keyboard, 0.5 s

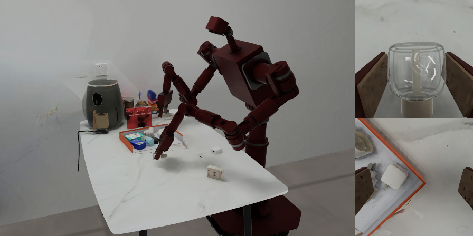R -91 721 2058, -15 99 5, 32 0 95, 74. L -104 793 1617, -48 88 -3, -5 1 100, 45. Camera 841, 0 34 94, 100 0 0

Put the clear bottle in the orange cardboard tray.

L> d6 r7 w124 e26 l2 x11
